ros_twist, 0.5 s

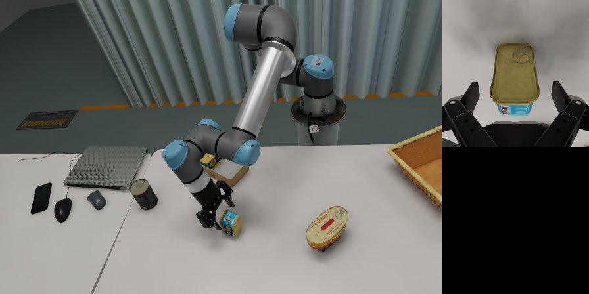R 696 49 73, -7 34 -94, -98 -19 0, 89. Camera 1020 538 954, -44 -56 -70, -63 75 -20

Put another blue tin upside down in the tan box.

twist: {linear: {x: -0.005, y: 0.034, z: 0.002}, angular: {x: -0.93, y: -0.17, z: 0.00}}
gripper: {position: 0.089}
